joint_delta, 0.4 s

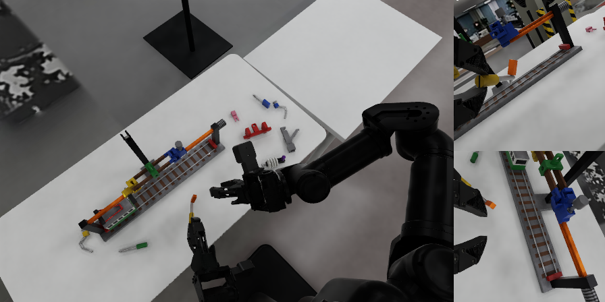R joints 103 -113 -72 -137 -128 -17 -53, 432 -140 191, 58 20 -79, -21 -90 -38, 28. L joints -39 34 -108 -116 -90 64 -49, 417 -6 138, 84 -31 -45, -18 62 -76, 16. Camera 242 6 1053, 28 -27 -92, -69 -72 0

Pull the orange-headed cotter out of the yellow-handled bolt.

R549383458551402336464501 L510473510558522503520484
